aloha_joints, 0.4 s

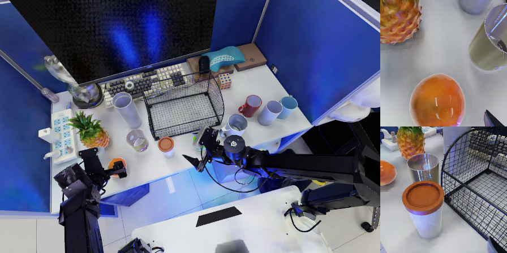R joints 50 92 44 30 -2 -1, 302 59 150, 58 74 -34, 78 -62 -2, 88. L joints 22 66 41 -25 18 16, 308 371 116, 66 -7 -75, -2 -100 7, 87. Camera 67 120 773, 44 -11 -89, -24 -97 0
[0.381, 1.159, 0.709, -0.428, 0.321, 0.279, 0.99, 0.869, 1.609, 0.765, 0.526, -0.032, -0.018, 1.00]

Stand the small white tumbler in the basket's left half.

[0.381, 1.159, 0.709, -0.428, 0.321, 0.279, 1.00, 0.883, 1.691, 0.889, 0.460, -0.086, -0.062, 1.00]
